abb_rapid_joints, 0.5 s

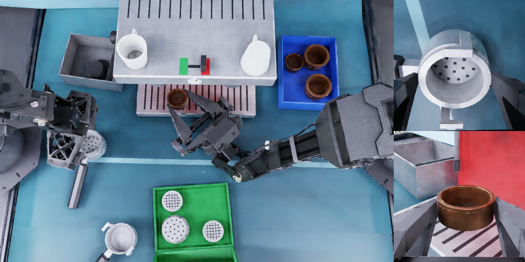R joints 7 44 21 -125 79 159, 101 51 69, 71 70 8, 70 -71 3, 43. L joints 3 -16 54 0 52 -166, 7 252 60, 0 0 -100, 98 -20 0, 60. Camera -173 -2 801, 27 1 -96, 2 -100 -1
T_ROB_R: MoveAbsJ [7.3,44.1,21.2,-125.3,78.7,158.5], vmax, fine, tool0;
T_ROB_R: g_MoveTo 42.8;
T_ROB_L: MoveAbsJ [2.8,-15.8,53.7,0.0,52.1,-165.9], vmax, fine, tool0;
T_ROB_L: g_MoveTo 59.6;

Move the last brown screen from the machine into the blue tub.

T_ROB_R: MoveAbsJ [16.8,17.9,58.8,-123.1,74.3,157.0], vmax, fine, tool0;
T_ROB_R: g_MoveTo 0.0;
T_ROB_L: MoveAbsJ [2.5,-15.6,54.3,0.1,51.8,-166.3], vmax, fine, tool0;
T_ROB_L: g_MoveTo 49.2;
